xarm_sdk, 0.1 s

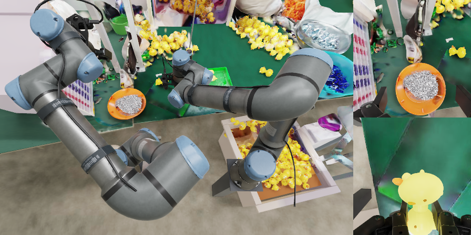R 415 25 89, 0 0 -100, 100 6 0, 33. L 376 370 418, 48 1 -88, 2 -100 0, 88. Camera -189 39 1001, 46 1 -89, 1 -100 0
right.set_servo_cartesian([415.4, 25.4, 88.7, -179.9, 0.2, 93.2])
right.set_gripper_position(322)
left.set_servo_cartesian([376.1, 370.1, 418.4, 180.0, -28.4, 0.9])
left.set_gripper_position(850)

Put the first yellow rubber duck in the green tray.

right.set_servo_cartesian([422.1, -98.2, 97.1, -179.9, 0.1, 78.2])
right.set_gripper_position(0)
